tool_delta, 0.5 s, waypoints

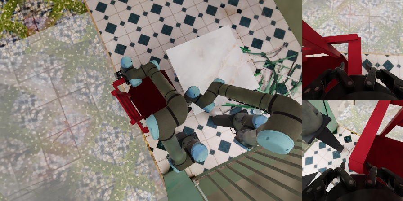R 235 1194 53, -11 94 -31, -85 7 53, 77. L -219 1208 308, -21 97 -11, -45 1 89, 77. Camera 1197, 0 99 10, 100 0 0

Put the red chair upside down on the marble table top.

R498500513499502501500 L501500513500500500501
